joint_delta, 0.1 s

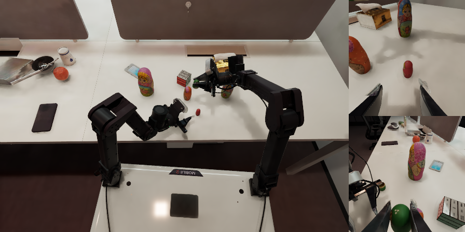R joints 15 112 81 -13 -66 -42, 409 -28 174, 4 96 -29, 100 -4 -1, 23. L joints -39 104 28 57 11 7, 311 4 56, 58 -74 -33, -79 -62 0, 53. Camera -187 45 866, 51 2 -86, 6 -100 1

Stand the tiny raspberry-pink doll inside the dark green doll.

R500500500500500500487 L446546535516421473501
